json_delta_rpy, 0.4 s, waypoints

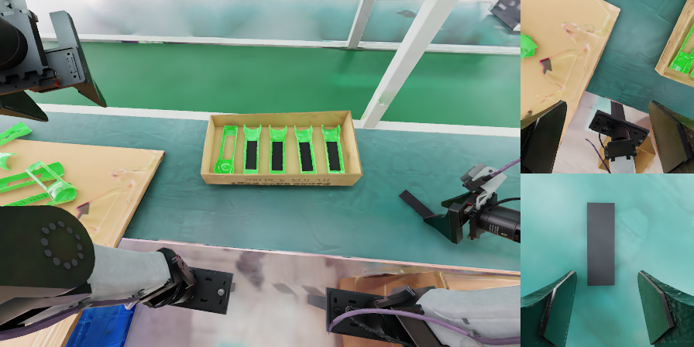R 243 -374 31, 57 50 -66, 69 -72 5, 64. L 233 367 312, 40 19 -89, 43 -90 0, 87. Camera 23 28 549, 46 8 -88, 13 -99 -2

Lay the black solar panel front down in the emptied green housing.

{"right": {"position": {"x": -3.8, "y": 5.4, "z": -16.2}, "rotation": {"roll": 3.0, "pitch": 2.1, "yaw": 0.4}}, "left": {"rotation": {"roll": 0.0, "pitch": 0.1, "yaw": 0.0}}}
